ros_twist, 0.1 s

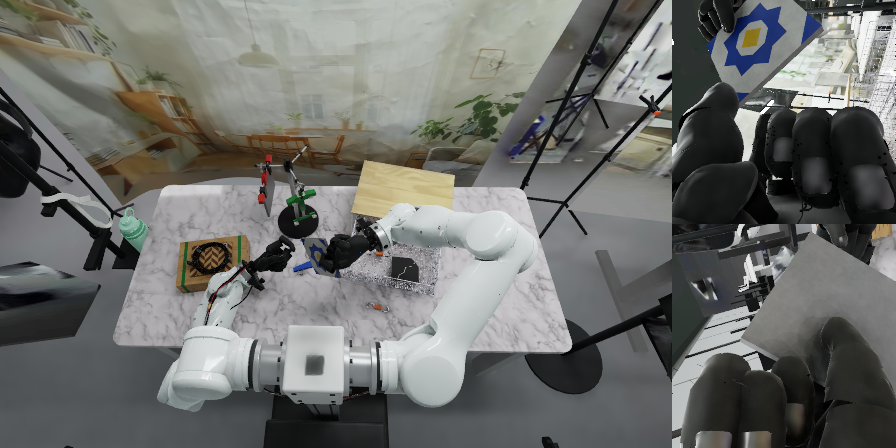R 324 -2 354, 7 63 -77, 61 -64 -47, 6, tips 10 -133 189, 20 -140 179, 11 -119 113, 15 -111 103, 21 -115 96. L 369 117 276, -26 -73 64, 77 -55 -31, 30, tips -29 137 200, -22 165 201, -11 118 119, -7 115 105, 2 117 92. Camera -141 -50 1289, 52 2 -85, 2 -100 -1

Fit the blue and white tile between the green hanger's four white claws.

right_twist: {linear: {x: -0.028, y: 0.055, z: -0.004}, angular: {x: 0.25, y: 0.23, z: 0.04}}
right_gripper: {position: 0.000}
right_thumb: {thumb_x: 0.000, thumb_y: 0.000, thumb_z: 0.000}
right_index: {index_x: 0.000, index_y: 0.000, index_z: 0.000}
right_middle: {middle_x: 0.000, middle_y: 0.000, middle_z: 0.000}
right_ring: {ring_x: 0.000, ring_y: 0.000, ring_z: 0.000}
right_little: {little_x: 0.000, little_y: 0.000, little_z: 0.000}
left_twist: {linear: {x: -0.025, y: -0.025, z: -0.033}, angular: {x: -0.28, y: 0.18, z: -0.07}}
left_gripper: {position: 0.029}
left_thumb: {thumb_x: 0.000, thumb_y: 0.000, thumb_z: 0.000}
left_index: {index_x: 0.000, index_y: 0.000, index_z: 0.000}
left_middle: {middle_x: 0.000, middle_y: 0.000, middle_z: 0.000}
left_ring: {ring_x: 0.000, ring_y: 0.000, ring_z: 0.000}
left_little: {little_x: 0.000, little_y: 0.000, little_z: 0.000}
